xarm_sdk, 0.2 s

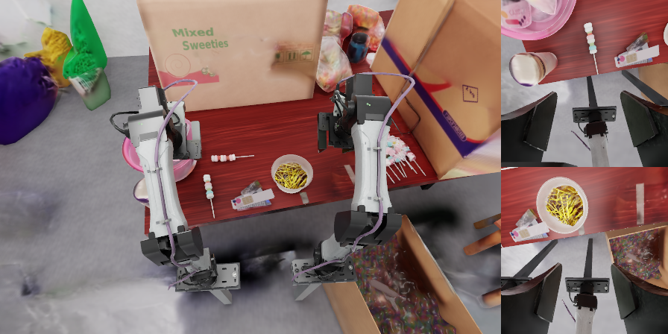R 288 -217 967, 44 5 -90, -5 -100 -7, 69. L 275 226 986, 48 -3 -88, -2 -100 2, 87. Camera -174 36 1618, 54 -1 -84, -5 -100 -3
right.set_servo_cartesian([287.9, -216.7, 967.2, -175.3, -25.7, -4.7])
right.set_gripper_position(675)
left.set_servo_cartesian([274.6, 226.4, 985.6, 178.4, -28.8, -0.6])
left.set_gripper_position(850)

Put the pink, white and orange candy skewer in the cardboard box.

right.set_servo_cartesian([316.8, -174.7, 935.1, -167.4, -19.5, -22.2])
right.set_gripper_position(573)
